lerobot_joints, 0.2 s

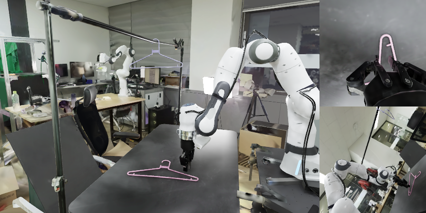R joints 10 30 0 -129 2 159 20, 523 101 47, -2 1 -100, 20 98 1, 36. Camera 292 1154 618, 34 -92 -21, -94 -35 0
{"j1.pos": 10.4, "j2.pos": 30.0, "j3.pos": 0.5, "j4.pos": -128.6, "j5.pos": 1.9, "j6.pos": 158.6, "j7.pos": 19.7, "grip.pos": 40}

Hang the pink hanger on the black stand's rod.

{"j1.pos": 11.3, "j2.pos": 30.8, "j3.pos": -0.5, "j4.pos": -127.9, "j5.pos": 1.0, "j6.pos": 159.2, "j7.pos": 20.8, "grip.pos": 41}
